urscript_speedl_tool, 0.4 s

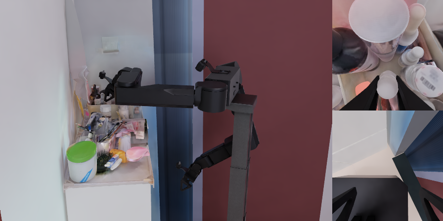R 108 1178 1968, -44 89 15, 33 0 94, 99. L -299 624 1882, -57 81 14, 25 0 97, 25. Base. Camera 716, 0 34 94, 100 0 0

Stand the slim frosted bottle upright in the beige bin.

speedl(in_tool([0.000, 0.000, 0.000, 0.00, 0.00, 0.00]), a=5) # right
rq_move(3) # right
speedl(in_tool([-0.004, 0.001, 0.000, 0.00, 0.00, 0.01]), a=5) # left
rq_move(255) # left
set_base([0.000, 0.000, 0.000])
